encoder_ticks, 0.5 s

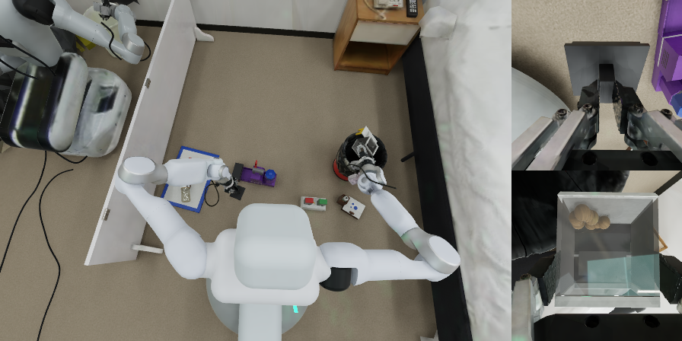R joints -34 10 -22 99 -57 -18 -25, 570 -519 359, 83 -24 -50, 51 69 51, 76. L joints -34 -45 104 -102 150 -14 -35, 344 141 198, -11 -29 -95, 94 -35 0, 14. Camera 29 30 1491, 32 1 -95, 5 -100 0
1665,2161,1794,3173,1400,1847,1760,76,1664,1532,3236,892,3751,1894,1646,14

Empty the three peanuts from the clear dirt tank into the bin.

1528,2306,1976,3102,1682,1665,1998,36,1664,1532,3236,892,3751,1894,1646,0
